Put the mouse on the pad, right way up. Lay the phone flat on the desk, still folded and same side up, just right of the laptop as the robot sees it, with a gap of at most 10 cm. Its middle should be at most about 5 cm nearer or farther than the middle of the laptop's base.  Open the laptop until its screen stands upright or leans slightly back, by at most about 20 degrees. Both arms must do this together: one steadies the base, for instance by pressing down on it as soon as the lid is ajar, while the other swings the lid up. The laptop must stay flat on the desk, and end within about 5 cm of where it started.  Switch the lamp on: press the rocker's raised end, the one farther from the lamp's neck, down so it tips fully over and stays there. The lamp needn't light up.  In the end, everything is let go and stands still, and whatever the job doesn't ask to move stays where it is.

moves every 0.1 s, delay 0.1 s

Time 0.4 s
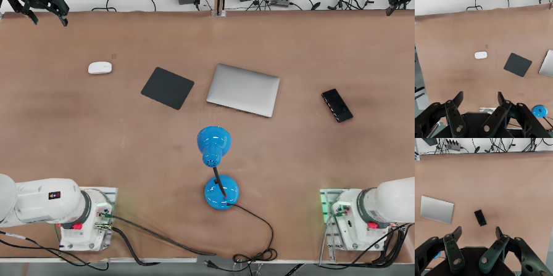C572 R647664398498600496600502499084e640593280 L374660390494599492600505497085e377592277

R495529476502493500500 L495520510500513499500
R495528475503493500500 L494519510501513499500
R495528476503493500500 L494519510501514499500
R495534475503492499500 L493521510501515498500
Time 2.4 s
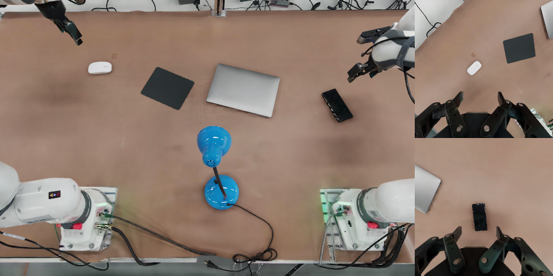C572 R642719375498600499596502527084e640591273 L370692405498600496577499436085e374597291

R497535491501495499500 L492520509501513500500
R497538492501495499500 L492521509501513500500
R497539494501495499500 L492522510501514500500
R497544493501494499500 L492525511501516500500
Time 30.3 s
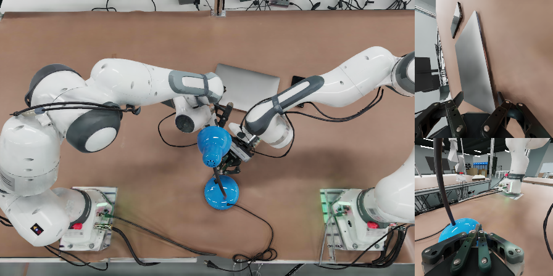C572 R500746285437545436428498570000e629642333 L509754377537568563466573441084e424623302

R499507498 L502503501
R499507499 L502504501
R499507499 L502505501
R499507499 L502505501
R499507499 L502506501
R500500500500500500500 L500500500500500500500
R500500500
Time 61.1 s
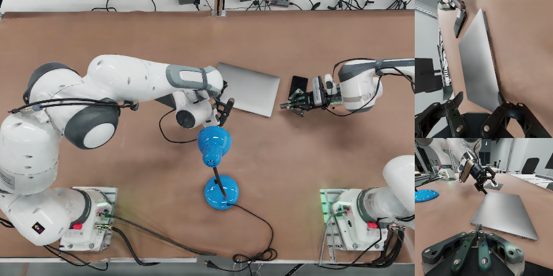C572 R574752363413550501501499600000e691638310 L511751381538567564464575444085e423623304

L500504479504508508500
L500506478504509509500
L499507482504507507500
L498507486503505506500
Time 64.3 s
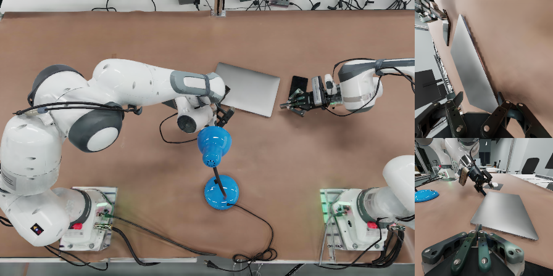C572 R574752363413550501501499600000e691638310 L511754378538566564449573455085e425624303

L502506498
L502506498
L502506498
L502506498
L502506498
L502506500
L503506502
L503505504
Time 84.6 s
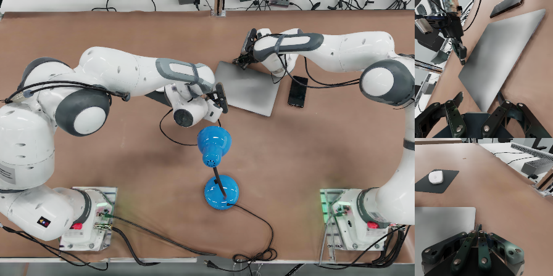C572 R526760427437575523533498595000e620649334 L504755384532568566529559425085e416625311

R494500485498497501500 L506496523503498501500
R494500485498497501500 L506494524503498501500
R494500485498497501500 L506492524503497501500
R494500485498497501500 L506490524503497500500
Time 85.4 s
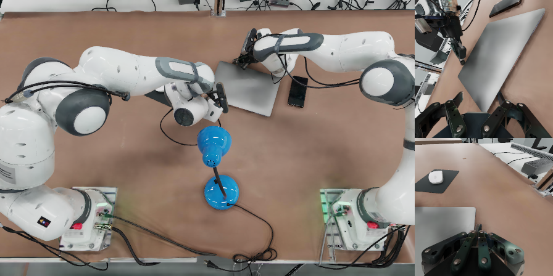C572 R526760427437575523533498594000e620649334 L504755384532569565529559424085e416625311

R494500485498497501500 L506480525504498500500
R494500485498497501500 L506477525504498499500
R494500485498497501500 L506477525504497499500
R494500485498497501500 L506478525504497499500
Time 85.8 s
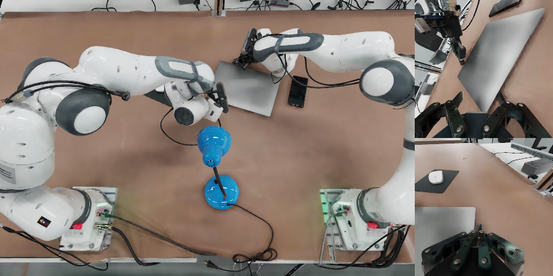C572 R526760427437575523533498594000e620649334 L504755384532569565528558424085e416625311

R494500485498497501500 L506478525504497499500
R494500485498497501500 L506477525504497499500
R494501485498497501500 L506477525504498499500
R494500485498497501500 L506477525504498499500
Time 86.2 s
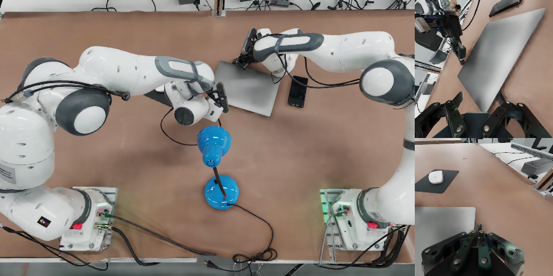C572 R526760427437575523533498594000e620649334 L504755384531570565529558424085e416625311

R494500485498497501500 L506477525504498499500
R494500485498497501500 L506477525504498499500
R494501485498497501500 L507477527505497499500
R494501484498497501500 L507477529505497499500
R494501484498497501500 L508477531505497499500
R494501484498497501500 L508476532505497499500
R493500483498497501500 L509476534505497499500
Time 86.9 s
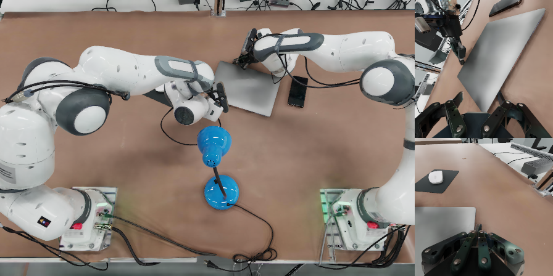C572 R526760427437574523533498594000e620649334 L504755385531570564528558424085e416625311

R492500483498497501500 L509475535505497499500
R492501483498497501500 L510474536505497499500
R492501482498497501500 L510473537505497499500
R491501482498497501500 L510472537506497499500
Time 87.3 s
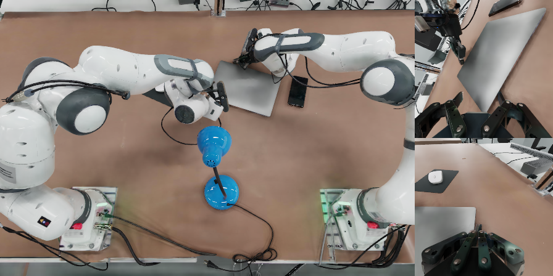C572 R526760427437574523533498594000e620649334 L504755385531571564528557423085e416626311

R491501482498497501500 L510471537506497498500
R490501481498497501500 L510471536506497498500
R490501481498497501500 L510471536506497498500
R489501481498497501500 L510471535506497498500
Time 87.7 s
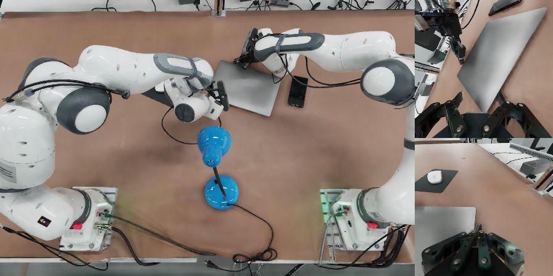C572 R527760427438574524533498594000e620649334 L504755386531571563527557422085e416626312

R489501481498496501500 L510471535506497498500
R489501481497496501500 L510471535507496498500
R489501481497496501500 L510471535507496498500
R489501481497496501500 L510471535507496498500
R489501481497496501500 L509471535507496498500
R489501479497496501500 L509470535507496498500
R489501478497496501500 L509468535507496498500
R488501477497496501500 L509467534507496498500
R488501476497496501500 L509465534507496498500
R488501476497496501500 L509464534507496498500
R488501475497496501500 L509462534507496498500
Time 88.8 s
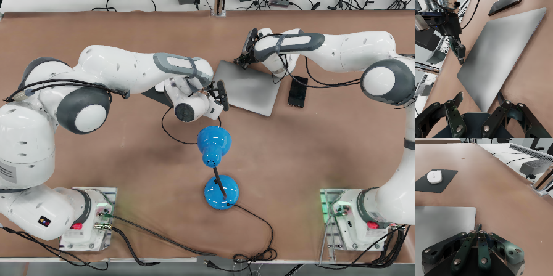C572 R527760427438574524534497594000e620649334 L504755386531571563527557422085e416626312

R488501475497496501500 L509461534507497498500
R488501475497496501500 L509459533507497498500
R488501475497496501500 L509459533507497498500
R488501476497496501500 L509459534507497498500
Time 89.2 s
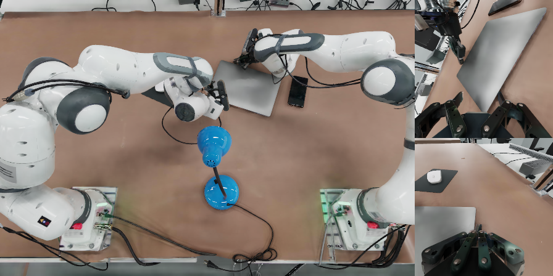C572 R527760427438574525534497594000e620649334 L504755385531572563527556422085e416626312

R488501476497496501500 L509459534507497498500
R488501476497496501500 L508459534507497498500
R488501476497496501500 L508459534508496498500
R488501476497496501500 L508459534508496497500
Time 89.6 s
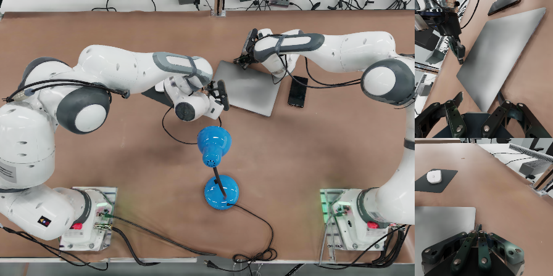C572 R527760427438574525534497594000e620649334 L504755385531572562527556422085e416626312

R488501476497496501500 L508459534508496497500
R488501476496496502500 L508459534508496497500
R488501476496496502500 L508458534508496497500
R488501476496496501500 L508456534508496497500
R488501476497496501500 L508455534508496497500
R487501476497496501500 L508453534508496497500
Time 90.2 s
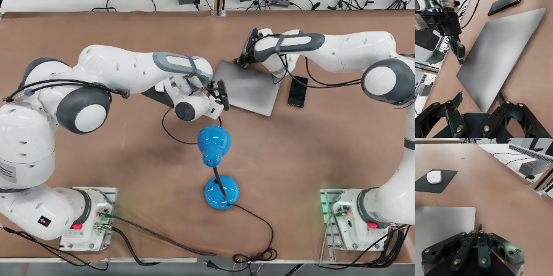C572 R527760427438574525534497594000e621649334 L504755385531572562527556422085e416626312

R488501476497496501500 L508453534508496497500
R488502476496496501500 L508453534508496497500
R487502476496496501500 L508453534508496498500
R487502475496495501500 L508454534508496498500
R487502475496495501500 L508454533508496498500
R487502475496495501500 L508454533508497497500
R487502475496495501500 L508454533508497497500
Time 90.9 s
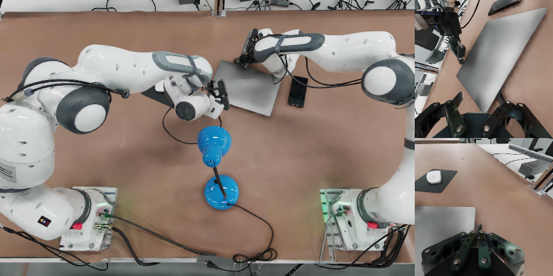C572 R527760427438574525534497594000e621649334 L504755386531572562527556422085e416626312

R487502475496495501500 L508454533508497497500
R487502475496495501500 L508455533508497497500
R487502475496495501500 L508455533508497497500
R487502475496495501500 L508455533508496497500
R488501477496495501500 L508455532508496497500
R488501479496495501500 L507455530508496497500
R489501481496495501500 L506455528508496497500
R490501483496495501500 L506455526508496497500
R490501484496495501500 L505455524508496497500
R490501486496495501500 L505455523508496497500
R491501487496495501500 L504456521508496497500
R491501489497496501500 L504456520508496497500
R491501489497496501500 L503457521508496498500
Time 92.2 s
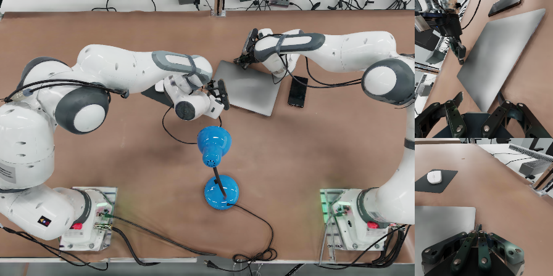C572 R527760427438574525534497594000e621649334 L505754385531572562527556422085e416625312

R491501489497496501500 L503458521508496498500
R491501489497496501500 L503459521508496498500
R491501489497496501500 L503460521508496498500
R491501489497496501500 L503460521508496498500
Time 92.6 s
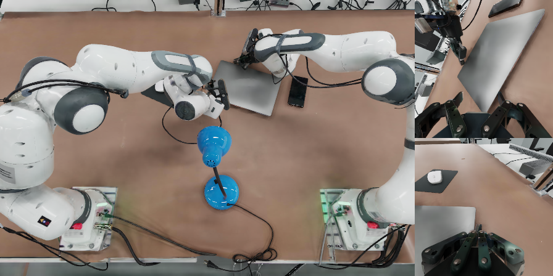C572 R527760427438574524534497594000e621649334 L505753385531572562527556422085e415625311

R491501490497496501500 L503461522508496498500
R491501490497496501500 L503461522508496498500
R491501490497496501500 L503461522508496498500
R492500490497496501500 L502462521508496498500
R493500491497496501500 L502464520508496498500
R493500492497496501500 L502466518508496498500
R494500493497496501500 L501468517508496498500
R494500494497496501500 L501469516508496498500
R494500496498497501500 L500470515508497498500
R495500497498497501500 L500471515508497498500
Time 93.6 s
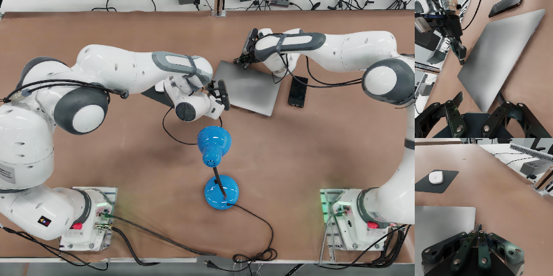C572 R527760427437574523533498594000e621649334 L505754385531572563527556422085e415625311

R496500498498497500500 L500472514507497498500
R496500498498497500500 L500472514507497498500
R496500499 L500472514507497498500
R496500499 L500472514507497498500
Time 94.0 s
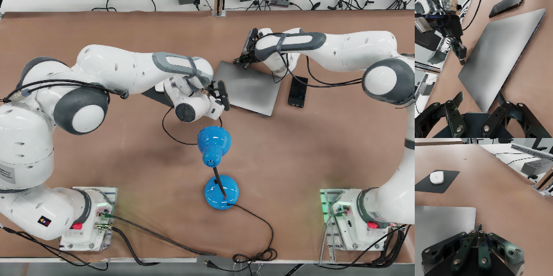C572 R527760427437574522532499595000e621649334 L505754385531571563528557422085e415625311

R496500499 L500472514507497498500
R496500499 L500472514507498499500
R496500499 L500472514507498499500
R496500499 L500472514506498499500
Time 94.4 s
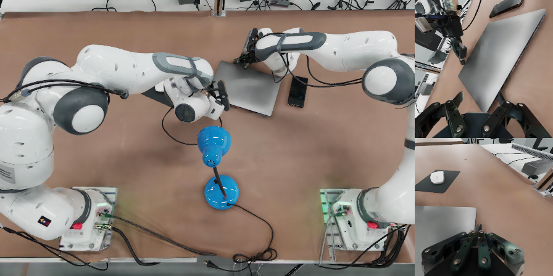C572 R527760427437574522532499595000e621649334 L505753385531571563528557423085e415625311

R496500499 L500472514506498499500
R496500498 L501472516506498499500
R495500497 L501472518506498499500
R495500496 L502471520506498499500
R495500495 L502469522506498499500
R495500494 L502467522506498499500
R494500494 L503465522506498499500
R494500494 L503462522506498499500
R494500494 L503459523506498499500
R494500494 L503457523506497499500
R494500494 L503455523506497499500
R494500494 L503453524507497499500
R495501494 L503452524507497498500
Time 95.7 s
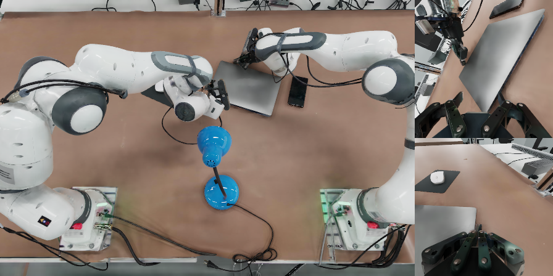C572 R527760427437574522532499595000e621649334 L505752385531571563527557422085e415624311

R495501494 L503452525507497498500
R495501494 L503452525506496499500
R494501494 L503452526506496499500
R494501494 L503453526506496499500
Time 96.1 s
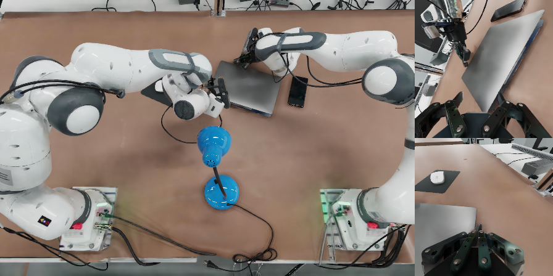C572 R527760427437574522532499595000e621649334 L505748385532571563527557422085e414622310

R494501494 L503454526506497498500
R494501494 L503454527506497499500
R494501494 L503456527506496499500
R494501494 L503457527506496499500
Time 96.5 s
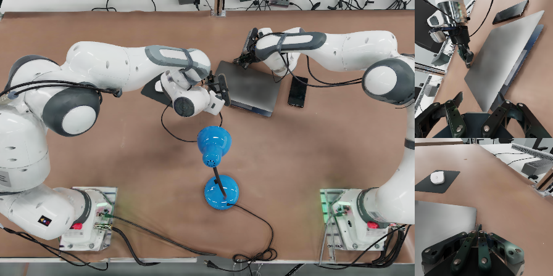C572 R527760427437574522532499595000e621649334 L505744386532571563527557422085e413620309

R494501494 L503460526506496499500
R494501494 L503462526506496499500
R495501494 L503462526506496499500
R495501494 L503464526506496499500
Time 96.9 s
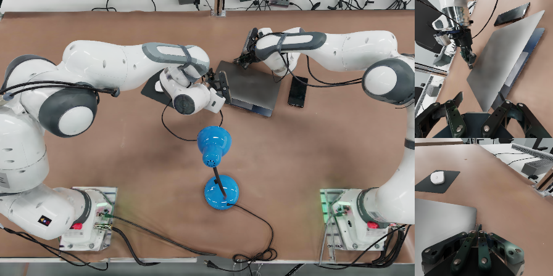C572 R527759427437574522532499595000e621649334 L506741387532571563527557423085e412619308

R495501494 L503465526506496499500
R495501494 L503467526506496499500
R495501494 L503469525505496499500
R495501494 L503471525505496499500
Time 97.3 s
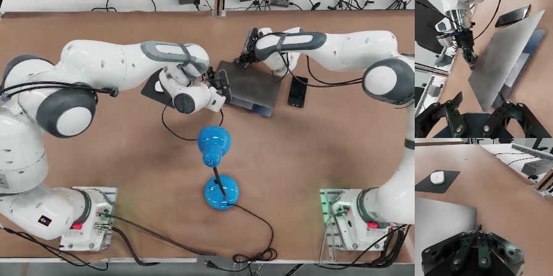C572 R527759427437574522532499595000e621649334 L506739387532570564527558423085e412618307

R495501494 L502472524505497499500
R495501494 L502472524505497499500
R495501494 L502472524505497499500
R495501494 L502472524505497499500
R495501494 L502472524505497499500
R495501494 L502473524505497499500
R495501494 L502473524505497499500
R495501496 L501478520505497499500
R496500497 L500482516505497499500
R496500499 L498486511505497499500
R497499501 L497491507505497499500
R498498504 L496494503505496499500
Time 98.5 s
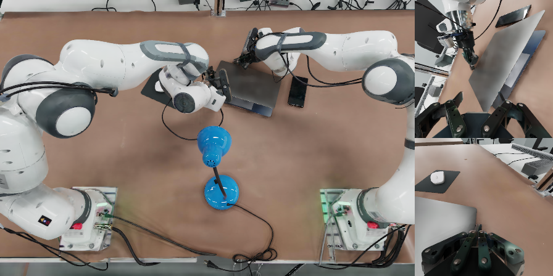C572 R526759427437574522531499595000e621649334 L506739387532570564528558423085e412618307

R498496506 L494497498505496499500
R499493508 L493497493504497500500
R500491511 L492497489504498500500
R510485511 L493496488505504505500
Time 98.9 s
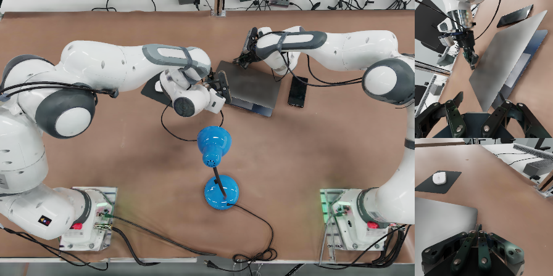C572 R526759426436574520530500596000e621648334 L505740387531568566530559425085e412618307

R520479511500502500500 L495495488506510509500
R535477507501502501500 L497494490507513512500
R547477500 L498493492507514513500
R554478493501500501500 L498493492507514512500
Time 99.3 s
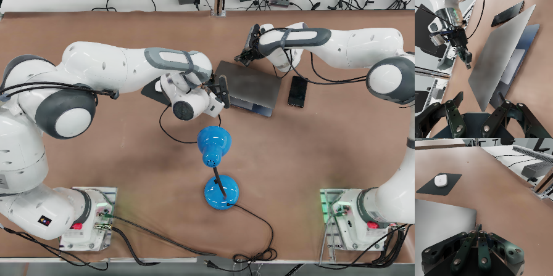C572 R529755427435573520530501596000e624646334 L505741385533567566520564425085e412618307

R544483494 L497493493505510509500
R544485491501500501500 L497494493505510509500
R543487488501500501500 L497496494505511510500
R546487485502500502500 L498497493506513511500
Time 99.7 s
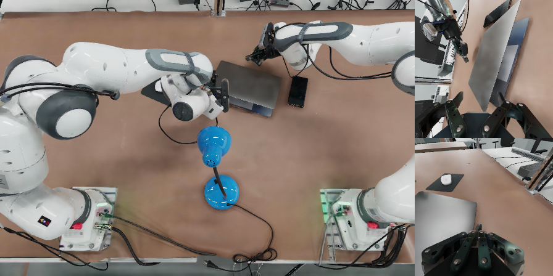C572 R541751424434573519528501596000e635639333 L506741384534567566507568427085e413618306

R538489490 L498496494505510509500
R541490489502500502500 L499499495505510508500
R543490487 L500501496505511509500
R546490484502500502500 L501504497505512510500
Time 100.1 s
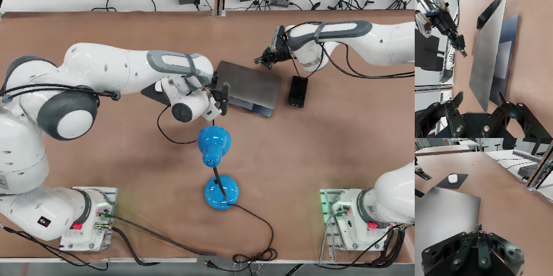C572 R550749419431571517526502597000e646635331 L506742384535566566495572430085e413618306

R538491489 L501504497503510508500
R539491487502500502500 L503505500502507506500
R540492484502500503500 L504506504502506504500
R543492479502499503500 L506506507502505504500
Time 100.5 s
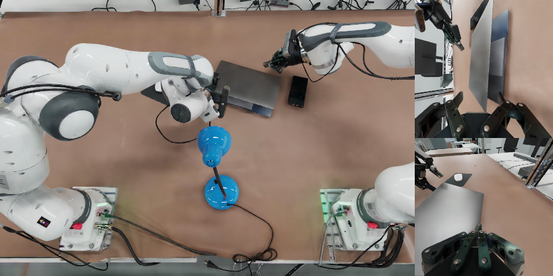C572 R560748413429569516524502597000e656633328 L506743384536567565486573433085e414618306

R535492485502500502500 L507505506502504503500
R536493482502500503500 L507503507501504503500
R535493479502499503500 L508501507501503502500
R537493473502499504500 L508499508501503502500
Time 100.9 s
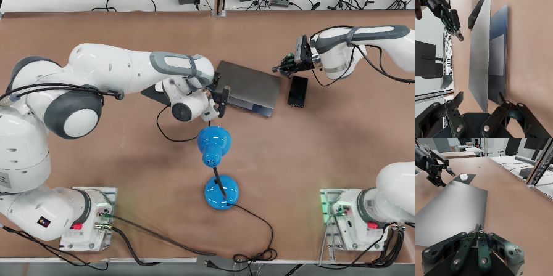C572 R569748406427566515521502598000e666631323 L506745386536567566483574434085e415620308

R531494481502500503500 L506499506
R530495478502499504500 L506499506
R528496474502499504500 L506499506
R527497469502498505500 L506498507
